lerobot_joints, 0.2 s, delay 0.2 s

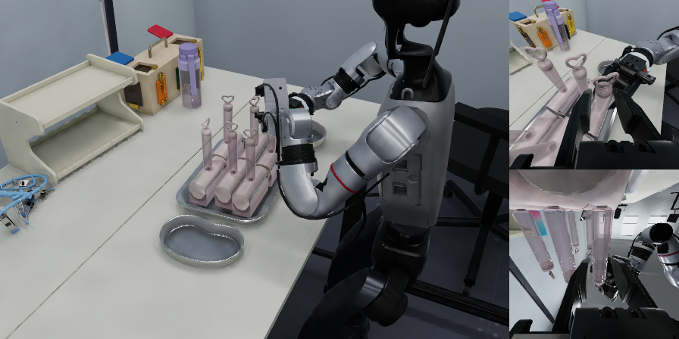R joints -64 -61 97 10 -95 46 -42, 286 -37 129, 23 97 -3, -97 23 2, 31. L joints -44 21 -10 -35 -35 83 -20, 288 -28 158, 45 -78 -44, -87 -50 0, 31. Camera -73 907 735, 32 -75 -58, -92 -40 0
{"right_j1.pos": -63.6, "right_j2.pos": -60.7, "right_j3.pos": 97.2, "right_j4.pos": 9.8, "right_j5.pos": -95.5, "right_j6.pos": 45.9, "right_j7.pos": -41.9, "right_grip.pos": 38, "left_j1.pos": -44.1, "left_j2.pos": 21.2, "left_j3.pos": -10.5, "left_j4.pos": -35.3, "left_j5.pos": -35.3, "left_j6.pos": 83.3, "left_j7.pos": -19.5, "left_grip.pos": 38}

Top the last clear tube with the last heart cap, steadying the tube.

{"right_j1.pos": -63.3, "right_j2.pos": -61.4, "right_j3.pos": 97.0, "right_j4.pos": 9.5, "right_j5.pos": -95.3, "right_j6.pos": 46.8, "right_j7.pos": -41.9, "right_grip.pos": 39, "left_j1.pos": -44.5, "left_j2.pos": 21.5, "left_j3.pos": -9.4, "left_j4.pos": -35.9, "left_j5.pos": -35.8, "left_j6.pos": 83.5, "left_j7.pos": -20.3, "left_grip.pos": 38}
